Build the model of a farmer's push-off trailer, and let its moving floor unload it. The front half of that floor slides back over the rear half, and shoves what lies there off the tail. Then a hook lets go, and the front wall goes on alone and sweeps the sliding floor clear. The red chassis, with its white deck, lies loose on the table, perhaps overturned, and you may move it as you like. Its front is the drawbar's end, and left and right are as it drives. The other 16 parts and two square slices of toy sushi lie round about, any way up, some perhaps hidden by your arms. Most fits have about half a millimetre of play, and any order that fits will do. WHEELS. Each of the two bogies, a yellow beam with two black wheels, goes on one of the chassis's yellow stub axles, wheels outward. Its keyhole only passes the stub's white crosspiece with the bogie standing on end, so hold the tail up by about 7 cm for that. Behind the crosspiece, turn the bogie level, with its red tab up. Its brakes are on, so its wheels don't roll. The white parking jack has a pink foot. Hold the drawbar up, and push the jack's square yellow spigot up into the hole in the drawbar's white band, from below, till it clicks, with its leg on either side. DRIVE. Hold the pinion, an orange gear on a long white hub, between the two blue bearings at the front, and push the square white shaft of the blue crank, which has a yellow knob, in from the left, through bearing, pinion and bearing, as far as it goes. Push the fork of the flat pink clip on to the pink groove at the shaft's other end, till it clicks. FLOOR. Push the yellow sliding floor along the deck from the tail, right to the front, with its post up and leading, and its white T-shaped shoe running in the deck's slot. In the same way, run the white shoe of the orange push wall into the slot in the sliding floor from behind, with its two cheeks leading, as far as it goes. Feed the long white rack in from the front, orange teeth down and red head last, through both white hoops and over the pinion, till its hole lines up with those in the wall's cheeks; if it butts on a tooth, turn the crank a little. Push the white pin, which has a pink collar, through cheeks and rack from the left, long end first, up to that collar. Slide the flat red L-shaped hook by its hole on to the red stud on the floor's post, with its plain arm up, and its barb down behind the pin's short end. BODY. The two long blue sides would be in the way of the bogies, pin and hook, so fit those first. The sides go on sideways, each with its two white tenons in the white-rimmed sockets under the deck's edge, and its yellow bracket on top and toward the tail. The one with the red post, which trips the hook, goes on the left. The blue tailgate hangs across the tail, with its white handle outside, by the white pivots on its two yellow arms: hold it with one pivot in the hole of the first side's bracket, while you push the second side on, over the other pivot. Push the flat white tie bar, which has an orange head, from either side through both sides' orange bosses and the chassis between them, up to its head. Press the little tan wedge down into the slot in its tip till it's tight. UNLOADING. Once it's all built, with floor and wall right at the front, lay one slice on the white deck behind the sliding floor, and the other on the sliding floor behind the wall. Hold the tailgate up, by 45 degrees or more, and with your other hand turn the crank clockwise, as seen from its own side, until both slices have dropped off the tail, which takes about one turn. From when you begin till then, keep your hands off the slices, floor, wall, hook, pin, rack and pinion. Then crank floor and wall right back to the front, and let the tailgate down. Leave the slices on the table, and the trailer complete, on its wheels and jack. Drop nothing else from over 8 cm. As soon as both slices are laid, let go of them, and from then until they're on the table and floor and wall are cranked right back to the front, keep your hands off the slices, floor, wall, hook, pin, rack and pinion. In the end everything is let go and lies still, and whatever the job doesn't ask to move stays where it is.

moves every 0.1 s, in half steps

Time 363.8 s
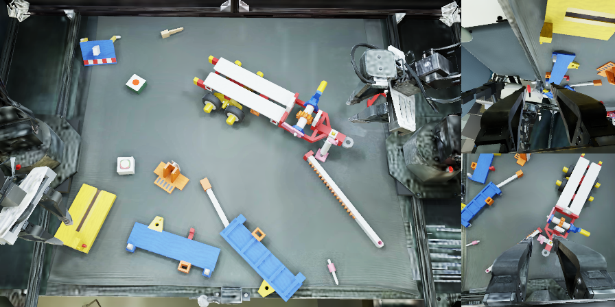C569 R555684342440580502503499600027 L420711289543583465526525593034

L457568518533514497500
L470564516526512496500
L481558516521510497500
L490554515517506497500
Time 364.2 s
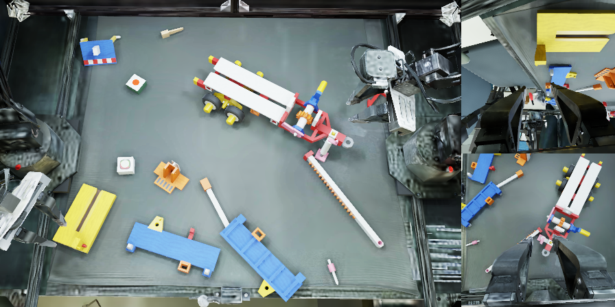C569 R555684342440580502503499600027 L415719290542586472532515593034

L492548514515506498500
L493536511513504499500
L500532512511502498500
L503532512509502499500
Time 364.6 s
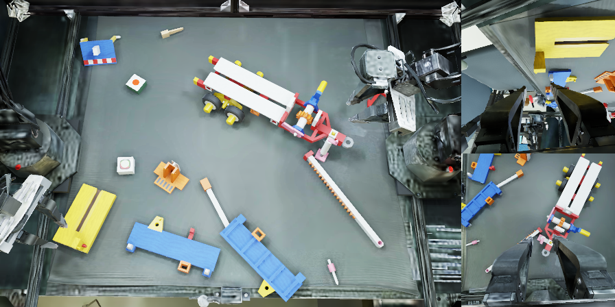C569 R555684342440580502503499600027 L414723290542587473533513593034

L504532511509502499500
L504534511509502499500
L506534515508500498500
L506532515508500498500
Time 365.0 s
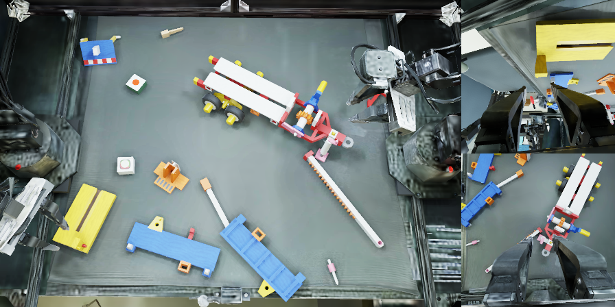C569 R555684342440580502503499600027 L414725289542587473534513593034

L506528515509500499500
L506522518509500499500
L506520518509500499500
L504520519509500499500
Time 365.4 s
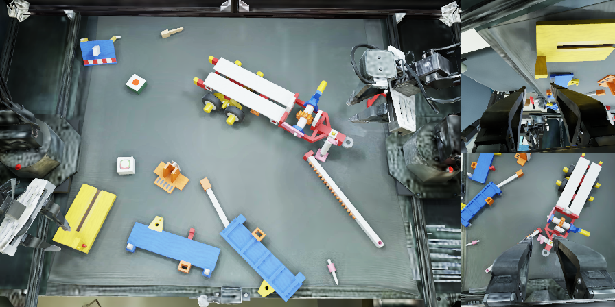C569 R555684342440580502503499600027 L414726289542586473534513593034

L501520518509500499500
L501520518509500499500
L503512512506502499500
L502508508
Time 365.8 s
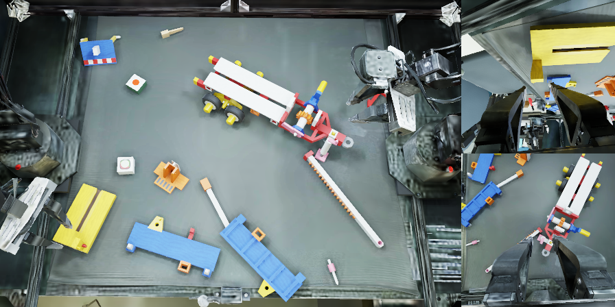C569 R555684342440580502503499600027 L415728291542587475534510593034

L503504505
hold
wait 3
L501504497499498498500
L504510495
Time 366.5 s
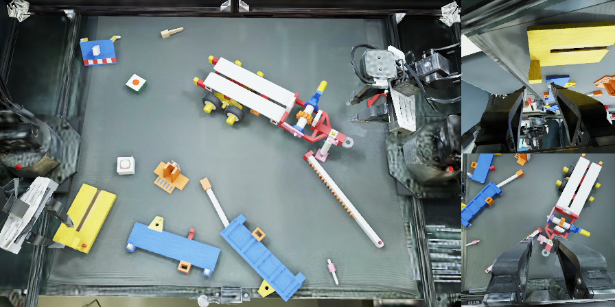C569 R555684342440580502503499600027 L415729291543587476534509594034

L503510493496498498500
L503510493
L505510492496498498500
L503510493
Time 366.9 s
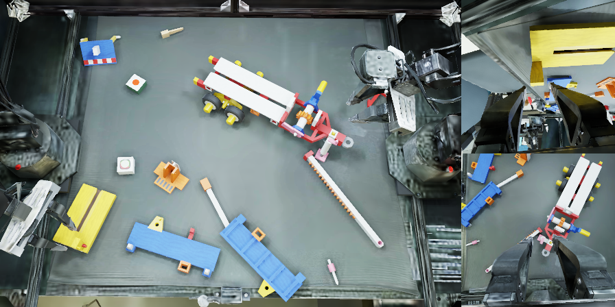C569 R555684342440580502503499600027 L416730290544586475534510594034

L506510494
L507512496
L507510496
L507510496
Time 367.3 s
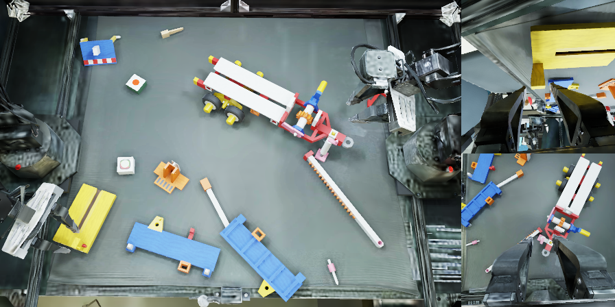C569 R555684342440580502503499600027 L417732289545586475534510594034

L507512496
L505510497
L505510497
L507512496
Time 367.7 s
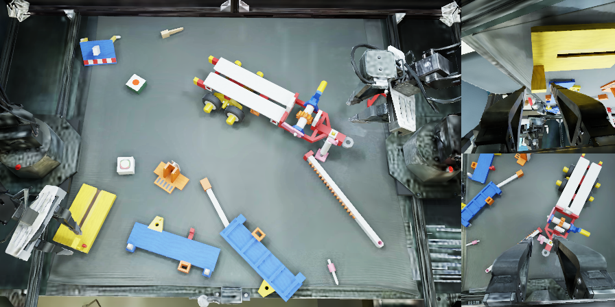C569 R555684342440580502503499600027 L418734288545586475534510594034

L508510498
L504506500
hold
hold
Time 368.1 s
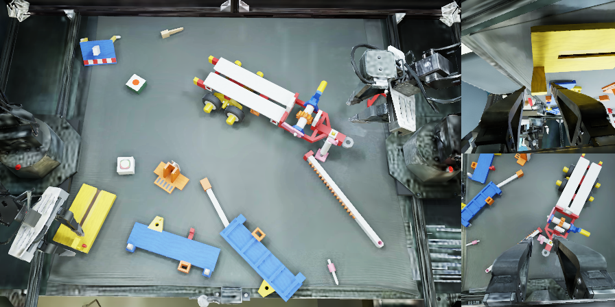C569 R555684342440580502503499600027 L419735288545586475534510594034

hold
hold
L500500500497500499465
L500500500497500499465
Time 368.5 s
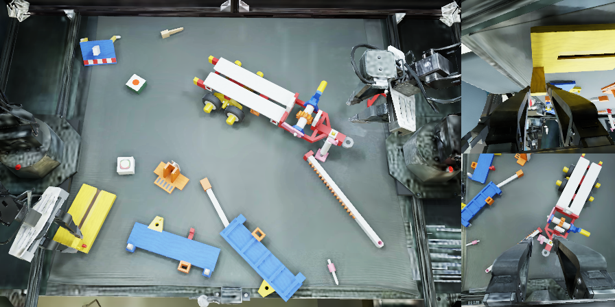C569 R555684342440580502503499600027 L419736288545586475533510594021

L499498498500500500478
L500498500500500500479
L500498500500500500478
hold
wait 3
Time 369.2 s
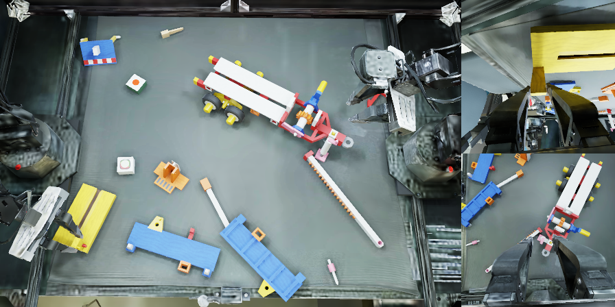C569 R555684342440580502503499600027 L419736288545586474533511594022

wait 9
R493504509494504501500 L500490500
R489510516489506502500 L499480498
R479516531482512501500 L500462496
R476522538477514500500 L501450495
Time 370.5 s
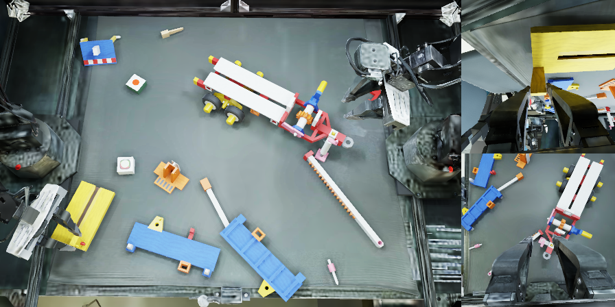C569 R553686345439580499506506600027 L419732289545586475533510594022

R469526549470520501500 L514442496495494499490
R465530554466522502500 L529438494492488498490
R461530556464524503500 L550442498492482498490
R463530555464522503500 L566446500491476496490
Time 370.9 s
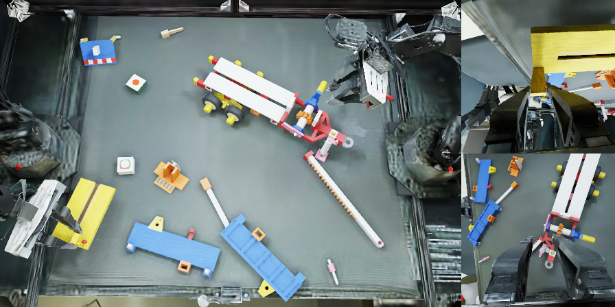C569 R547691354438578491518525595027 L424723288547585476527512595022

R470520539473516502500 L557460501491480496490
R475516536476514503500 L560460506491480496490
R472514535476514503500 L564460510492478495490
R470512543474516504500 L572458515492474495490
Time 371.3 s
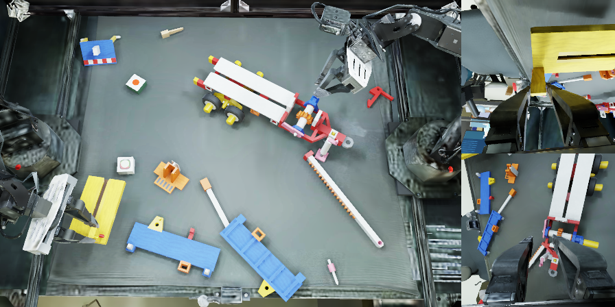C569 R542697361438577485527539588027 L434717290552583479515516598022

R467508543475516505500 L572460520495474496490
R467506543476516507500 L575460525495476496490
R466504541478516506500 L576462529495474496490
R475498531484510505500 L556472523497480495490
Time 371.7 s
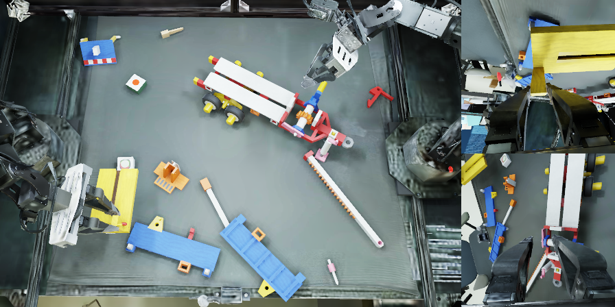C569 R538701368436574480535552578027 L446711295557581485500518598022

R476498533484510505500 L552474525497482495490
R473502537482512506500 L558472531498482497490
R471504541480514505500 L570470542498476497490
R477498532487510505500 L553474531498480497490
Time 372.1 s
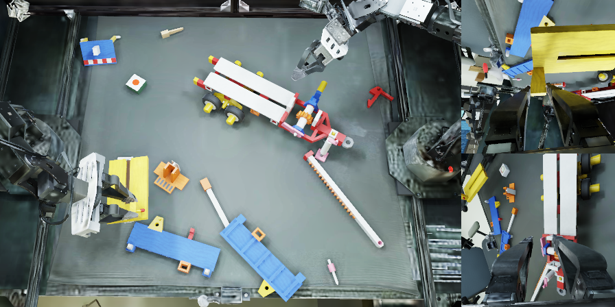C569 R534704373434571477541560569027 L455707302559580491489519598022

R476496533485510506500 L551476535498482497490
R473500537482512506500 L553476543500482496490
R472502542481514507500 L565474554500476496490
R478496534485510506500 L550478540498482497490
